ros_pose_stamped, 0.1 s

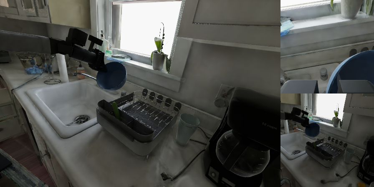R 515 -141 253, 88 -32 -34, -37 -92 -10, 4. Camera -20 -570 448, 85 31 -43, 40 -91 13
pose: {position: {x: 0.5147, y: -0.1410, z: 0.2531}, orientation: {x: 0.797, y: -0.186, z: 0.571, w: 0.068}}
gripper: {position: 0.0041}

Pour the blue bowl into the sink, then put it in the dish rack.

pose: {position: {x: 0.5146, y: -0.1804, z: 0.2427}, orientation: {x: 0.821, y: -0.197, z: 0.530, w: 0.077}}
gripper: {position: 0.0000}
